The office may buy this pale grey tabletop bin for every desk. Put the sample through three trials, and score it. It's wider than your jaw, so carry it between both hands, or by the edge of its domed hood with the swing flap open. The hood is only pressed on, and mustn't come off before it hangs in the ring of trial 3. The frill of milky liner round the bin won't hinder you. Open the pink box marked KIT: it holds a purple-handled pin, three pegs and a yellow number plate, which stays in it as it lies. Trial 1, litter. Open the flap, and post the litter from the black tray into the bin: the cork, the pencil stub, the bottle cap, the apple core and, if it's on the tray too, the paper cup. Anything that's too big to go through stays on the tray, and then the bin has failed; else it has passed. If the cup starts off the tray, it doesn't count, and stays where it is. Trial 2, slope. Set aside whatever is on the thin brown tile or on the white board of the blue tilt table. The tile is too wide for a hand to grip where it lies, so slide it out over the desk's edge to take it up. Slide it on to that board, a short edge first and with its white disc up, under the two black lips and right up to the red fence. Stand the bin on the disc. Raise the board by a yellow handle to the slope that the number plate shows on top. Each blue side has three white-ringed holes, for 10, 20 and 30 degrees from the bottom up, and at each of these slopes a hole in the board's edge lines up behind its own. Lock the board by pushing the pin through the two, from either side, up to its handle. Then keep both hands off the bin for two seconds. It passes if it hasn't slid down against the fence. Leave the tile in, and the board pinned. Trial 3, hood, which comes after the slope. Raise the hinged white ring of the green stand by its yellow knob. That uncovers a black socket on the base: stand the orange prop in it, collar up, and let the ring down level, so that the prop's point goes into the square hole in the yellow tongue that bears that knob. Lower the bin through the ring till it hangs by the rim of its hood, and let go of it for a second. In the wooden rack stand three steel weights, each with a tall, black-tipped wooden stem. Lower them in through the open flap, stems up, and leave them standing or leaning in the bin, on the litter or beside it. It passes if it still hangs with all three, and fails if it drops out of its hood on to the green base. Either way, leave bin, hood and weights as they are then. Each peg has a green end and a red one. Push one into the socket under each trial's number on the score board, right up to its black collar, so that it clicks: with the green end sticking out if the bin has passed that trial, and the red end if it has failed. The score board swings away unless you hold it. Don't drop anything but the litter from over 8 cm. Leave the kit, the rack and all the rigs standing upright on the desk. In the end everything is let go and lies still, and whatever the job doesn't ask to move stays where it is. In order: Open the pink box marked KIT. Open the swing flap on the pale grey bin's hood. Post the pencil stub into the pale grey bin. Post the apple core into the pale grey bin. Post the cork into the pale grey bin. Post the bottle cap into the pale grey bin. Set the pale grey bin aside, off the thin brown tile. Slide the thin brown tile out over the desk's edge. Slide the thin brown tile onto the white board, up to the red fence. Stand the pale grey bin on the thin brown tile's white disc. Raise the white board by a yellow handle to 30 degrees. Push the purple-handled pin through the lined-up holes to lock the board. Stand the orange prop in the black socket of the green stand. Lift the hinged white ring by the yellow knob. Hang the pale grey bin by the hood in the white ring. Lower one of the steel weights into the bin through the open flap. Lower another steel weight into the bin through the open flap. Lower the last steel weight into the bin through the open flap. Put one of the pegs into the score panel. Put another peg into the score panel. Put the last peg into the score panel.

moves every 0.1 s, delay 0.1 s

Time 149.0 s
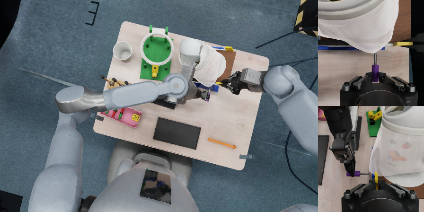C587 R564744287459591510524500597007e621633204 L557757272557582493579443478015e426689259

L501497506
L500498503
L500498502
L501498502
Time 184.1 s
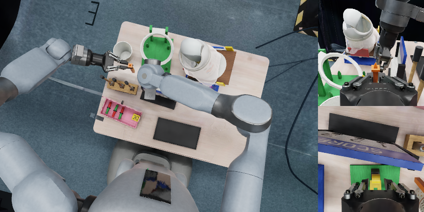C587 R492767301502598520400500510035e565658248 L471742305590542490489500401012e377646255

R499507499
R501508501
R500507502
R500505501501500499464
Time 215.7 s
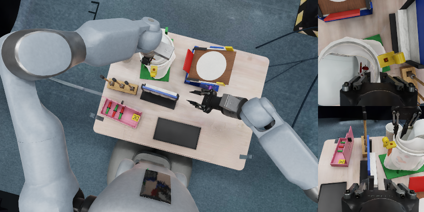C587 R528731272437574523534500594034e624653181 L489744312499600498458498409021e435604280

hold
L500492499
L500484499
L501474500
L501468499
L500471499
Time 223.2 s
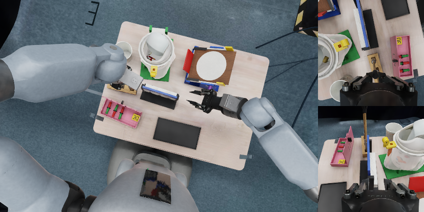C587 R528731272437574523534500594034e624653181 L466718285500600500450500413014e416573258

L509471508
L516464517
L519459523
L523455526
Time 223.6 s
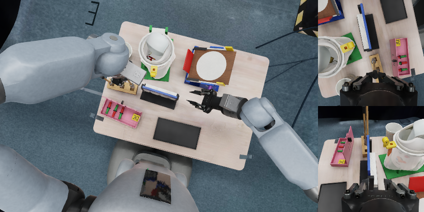C587 R528731272437574523534500594034e624653181 L470707288500600499450499413014e416568254

L523454526
L525455527e506495496
L526456528e507498500
L529463532
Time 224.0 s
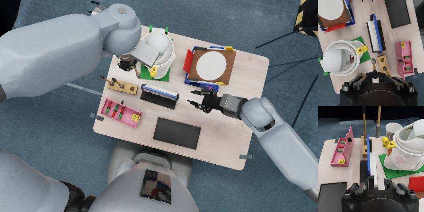C587 R528731272437574523534500594034e624653181 L479690297500600499450499413014e421564251

L531469535
L525481530
L518489523
L511495515e504510511
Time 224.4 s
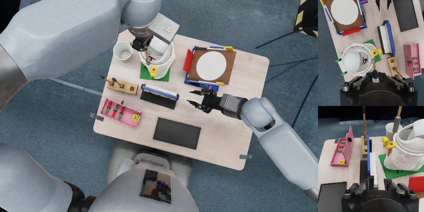C587 R528731272437574523534500594034e624653181 L489680308500600500450500413014e428565254

L510495511e501510510
L508496509
L506498508
L504499507
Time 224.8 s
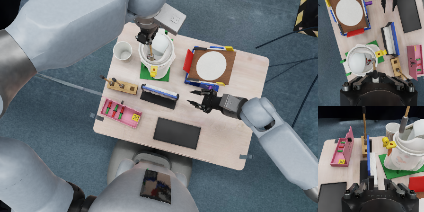C587 R528731272437574523534500594034e624653181 L492678312500600500450500413014e430568257

L504500506
L504500506
L504500506
L503499506e499507506
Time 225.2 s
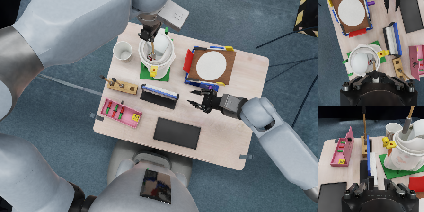C587 R528731272437574523534500594034e624653181 L494679314500600500450500413014e432569259

L502499504e497505505
L501499501
hold
hold
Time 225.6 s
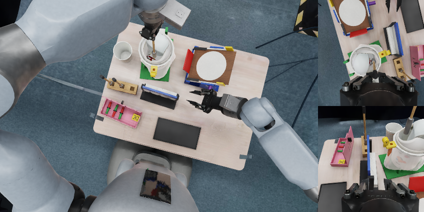C587 R528731272437574523534500594034e624653181 L495679315500600500450500413014e432571260

L503503500
L506508499
L505514499
L503517498501500499490
L501522497e492512509
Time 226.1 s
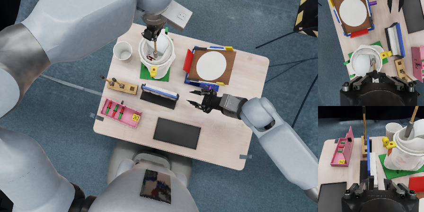C587 R528731272437574523534500594034e624653181 L497683316501600501450501413014e432573262

L499526495e492514511
L498529494501501499490
L497528494503501498490
L496527492503500498490
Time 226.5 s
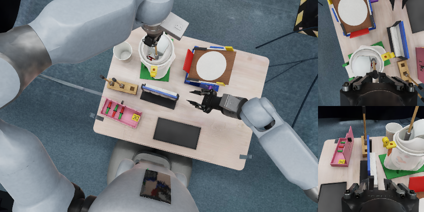C587 R528731272437574523534500594034e624653181 L496693315502600503450504413014e429576265

L495527490503500498490
L495527489504501498490
L495527489504501498490
L501526491506501496490
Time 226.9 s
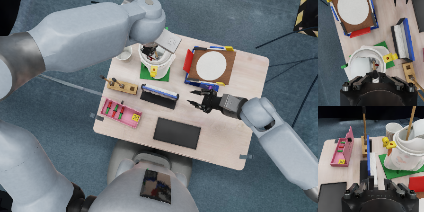C587 R528731272437574523534500594034e624653181 L495703313506599509451511414014e425579266

L505524494507500495490
L506520494506500496490e502502502
L507517495505501497490e508499501
L504513498503501499490
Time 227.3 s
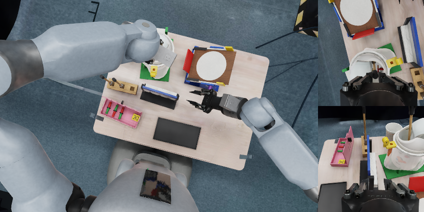C587 R528731272437574523534500594034e624653181 L498712311513597520452524416014e423583268

L502512499
L502511500501500500490
L501509502e512496500
L501507501e514493498
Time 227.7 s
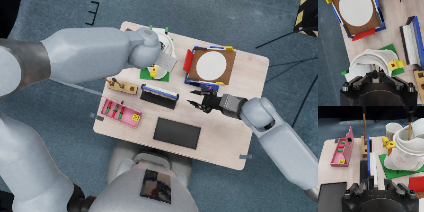C587 R528731272437574523534500594034e624653181 L499717311513597521452525416014e426583269

L500503501
L500502503
L501504503
L501506502e509498500
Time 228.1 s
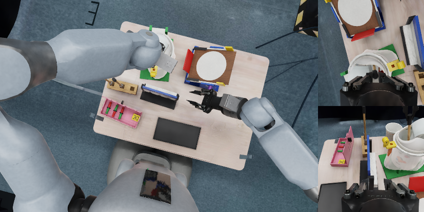C587 R528731272437574523534500594034e624653181 L499719311513597521452525416014e429582269

L501505501501500499490e510496499
L500502502
hold
L500500500500500500514
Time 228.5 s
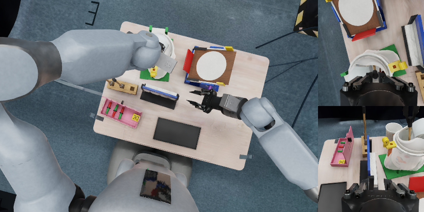C587 R528731272437574523534500594034e624653181 L499720312514597522452526416014e431582269

L500500500500500500511
L500500500500500500509
hold
hold
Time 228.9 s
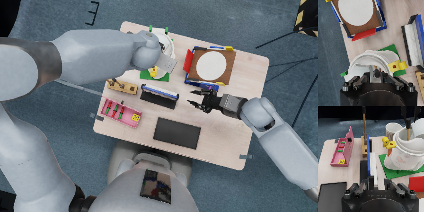C587 R528731272437574523534500594034e624653181 L499720312514597522452526416023e431582269

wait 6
L499492498
L498485496
L492479493
L487477490500499499500
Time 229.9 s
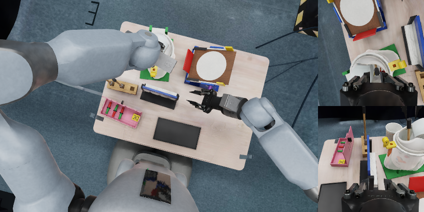C587 R528731272437574523534500594034e624653181 L498715311514596522452526416023e428578266

L477483487501497498509
L469492484500496498509e472487482
L470498484499496498506e478489484
L471497486499497498500
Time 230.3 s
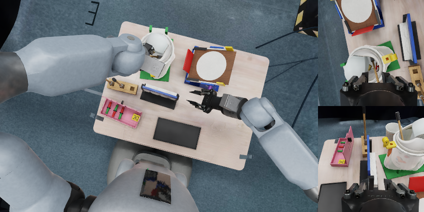C587 R528731272437574523534500594034e624653181 L488710306516596524457529414031e418574259

L468497485498496498500
L468498485498496499500
L469498484497497499500
L468498483495497499500
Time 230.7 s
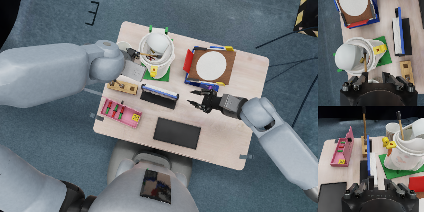C587 R528731272437574523534500594034e624653181 L475709301517596522463527411031e407572253

L468499484494496500500
L469502484492496500500
L469505484491496500500
L471505486492496501500
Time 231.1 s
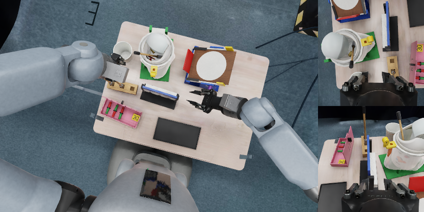C587 R528731272437574523534500594034e624653181 L462710294516598512468517407031e399571247

L484502494495498501500
L488505497496498500500
L487509497495498501500
L485511495494498501500
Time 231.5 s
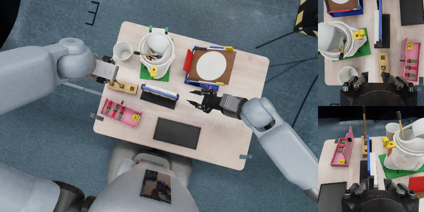C587 R528731272437574523534500594034e624653181 L456712291515599505471510405031e396572246

L489508497495498501500
L491506498497498501500
L494506498497499500500
L496507498497499500500
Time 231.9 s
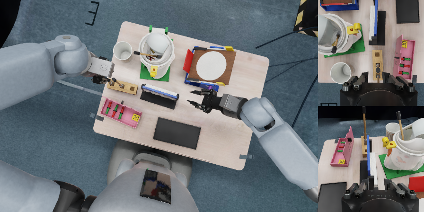C587 R528731272437574523534500594034e624653181 L453714290515599501473505404031e396574247

L496507500
L497506499498499501500
L497506499497499501500
L497506499
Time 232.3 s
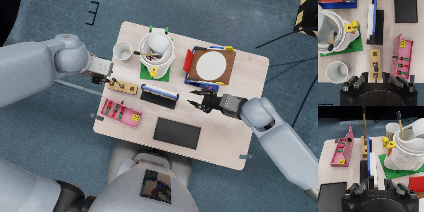C587 R528731272437574523534500594034e624653181 L451717289514599497474501403031e396575249

L499503500
hold
hold
hold
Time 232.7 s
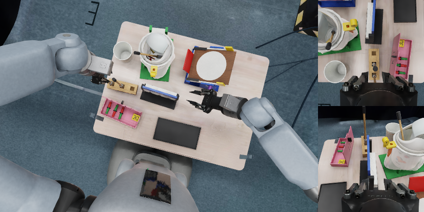C587 R528731272437574523534500594034e624653181 L451717289514599497474500403031e397576250

L502507499
L505513499
L503511498
L503509499
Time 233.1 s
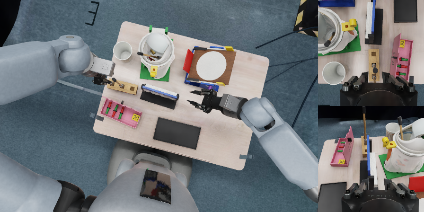C587 R528731272437574523534500594034e624653181 L452721288514599496474500403031e397577252

L503509500
L502509499
L501506500
L501505500
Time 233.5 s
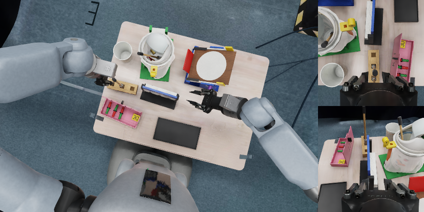C587 R528731272437574523534500594034e624653181 L453724288514599497474500403031e398579254

L501505500
L501506500
L501506501
L501506501
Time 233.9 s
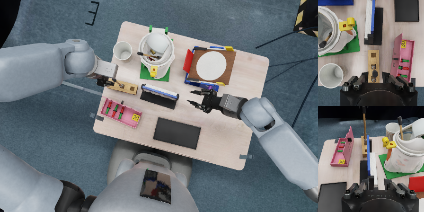C587 R528731272437574523534500594034e624653181 L453726288514599497474500403031e399580255

L501503501500500500468
L500501500500500500468
L500499500500500500479
L500500500500500500488
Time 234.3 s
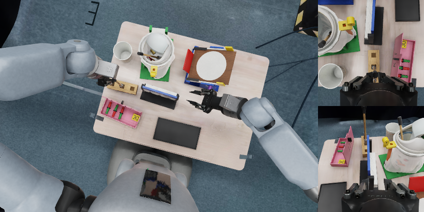C587 R528731272437574523534500594034e624653181 L453727288514599497474500403013e399581256

L500500500500500500488
L500500500500500500488
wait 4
L500493500
L500487500
L500484500
L500484499
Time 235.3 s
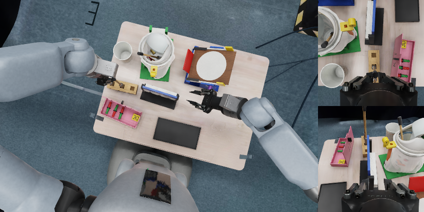C587 R528731272437574523534500594034e624653181 L454724289514599497474500403013e399579254

L500481499
L501478499
L507473504
L514470508e500492492
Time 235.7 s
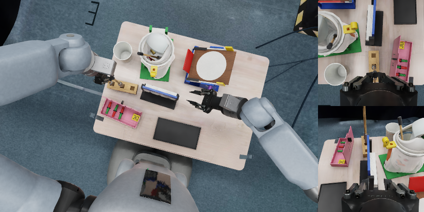C587 R528731272437574523534500594034e624653181 L454715288514599496474499403013e398575250

L523464516e505492496
L528460521
L531458524
L531458525
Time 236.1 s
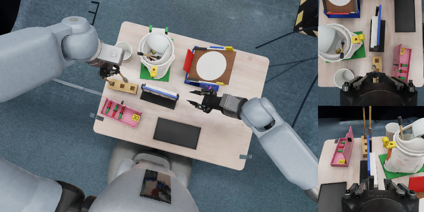C587 R528731272437574523534500594034e624653181 L464700295514599496474499403013e403570248

L532458525
L532458526
L534463528
L536468531
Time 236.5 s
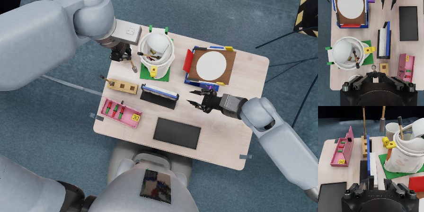C587 R528731272437574523534500594034e624653181 L478684304514599496474500403013e412566250

L530480526e524503514
L521489520e516505512
L513496513
L511497511
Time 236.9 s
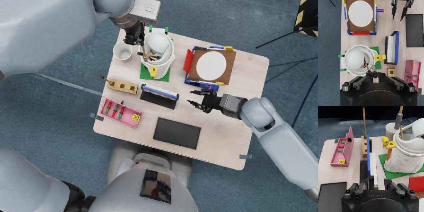C587 R528731272437574523534500594034e624653181 L487679312514599497474500403013e420567254

L509496508
L507498507
L506500505
L506501505
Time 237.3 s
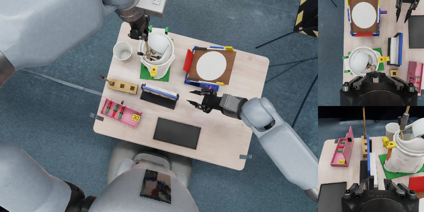C587 R528731272437574523534500594034e624653181 L489678315513599497474500403013e424568256

L506500504
L505500504
L505500504
L504500503
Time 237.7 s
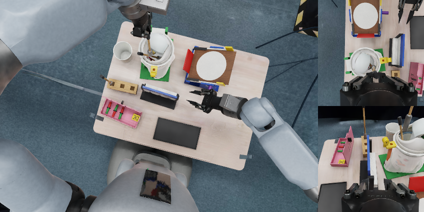C587 R528731272437574523534500594034e624653181 L491679317513599497474500403013e425568257

L503499501
hold
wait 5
L504503498
L509505497
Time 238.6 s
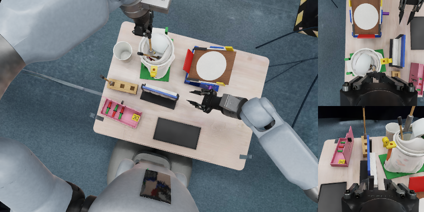C587 R528731272437574523534500594034e624653181 L492679317514599497474500403013e427569257

L511507496
L511508496
L506515497
L503521498
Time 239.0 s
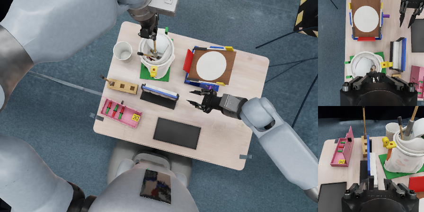C587 R528731272437574523534500594034e624653181 L497682316514599497474501403013e429570259

L500526498
L499528498
L498529498
L498529498
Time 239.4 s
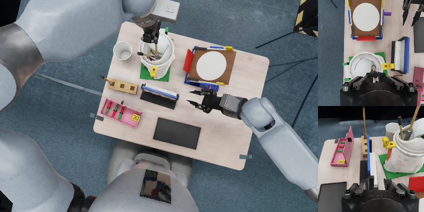C587 R528731272437574523534500594034e624653181 L497691316514599497474501403013e430573262

L498529498
L498529498
L499529499
L500529499
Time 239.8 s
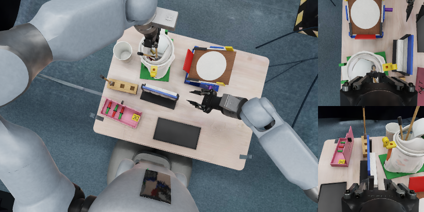C587 R528731272437574523534500594034e624653181 L497703316514599497474500403013e431579267

L503528500
L506527502
L506525503e504518511
L506521502e501516510
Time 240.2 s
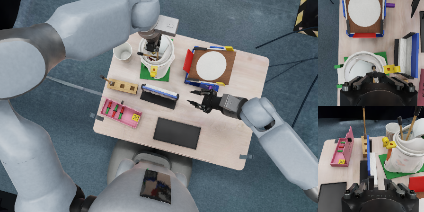C587 R528731272437574523534500594034e624653181 L499714316514599496474500403013e434585271

L504514502
L502511502
L501511503
L500508501
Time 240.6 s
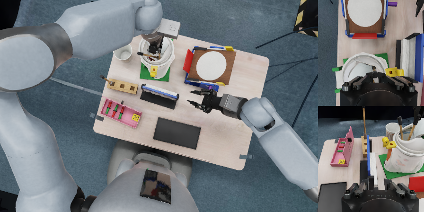C587 R528731272437574523534500594034e624653181 L500720316514599496474500403013e434589273

L500507501
L500507502
L499508501
L499504501
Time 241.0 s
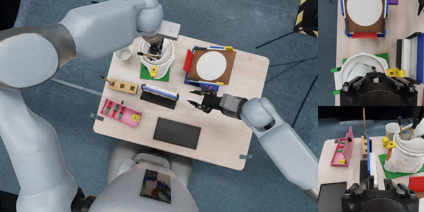C587 R528731272437574523534500594034e624653181 L501722316514599496474500403013e435591274

L499504502
L499506502
L499507501
L499506501
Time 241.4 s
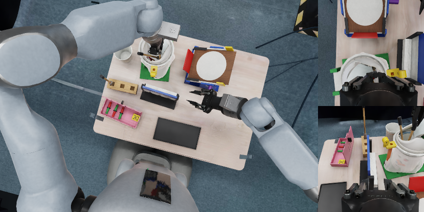C587 R528731272437574523534500594034e624653181 L501724316514599496474500403013e435592275

L499503502
L498502502
L498501501501500500514
L498501501501500500512
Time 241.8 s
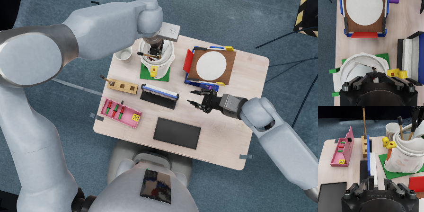C587 R528731272437574523534500594034e624653181 L501725316514599496474500403013e436592275

L498501500501500500510
hold
hold
hold
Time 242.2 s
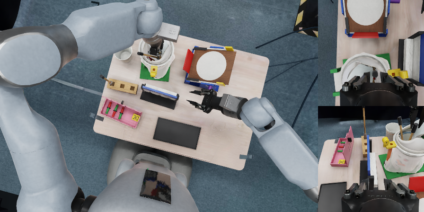C587 R528731272437574523534500594034e624653181 L501725316514599497474501403023e435592275

hold
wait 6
L500492500
L500483500
L497474499
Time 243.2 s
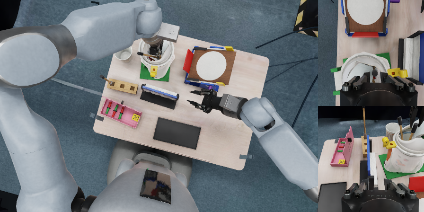C587 R528731272437574523534500594034e624653181 L500723317514599498474501403023e434591274

L494470497499499500500
L483475492499498500509
L474482488500496500509
L471488486500496500506
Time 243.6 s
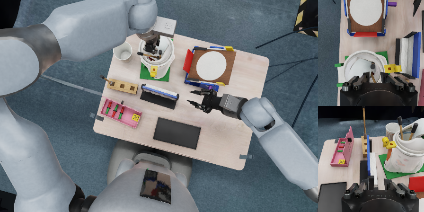C587 R528731272437574523534500594034e624653181 L493712315514599498478501403030e428583269

L473488484499497500500
L471488484499497500500
L469489484500497500500
L482494490
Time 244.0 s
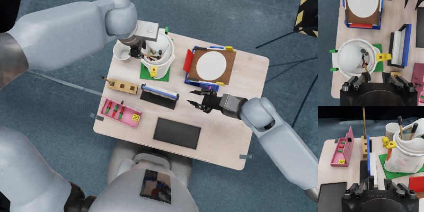C587 R528731272437574523534500594034e624653181 L482707309514599499483501402031e417578263

L481500488499498500500e491490489
L474503486499497500500e486490486
L467503483499496500500
L468506483500496499500
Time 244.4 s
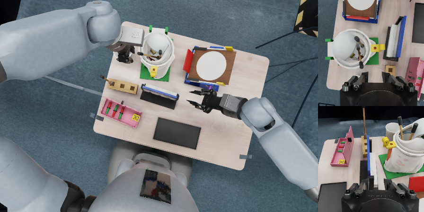C587 R528731272437574523534500594034e624653181 L473707306514599499486501401031e411576258

L468508484500496500500
L468510483499497500500e481497486
L482505490e494495491
L480505490499498500500
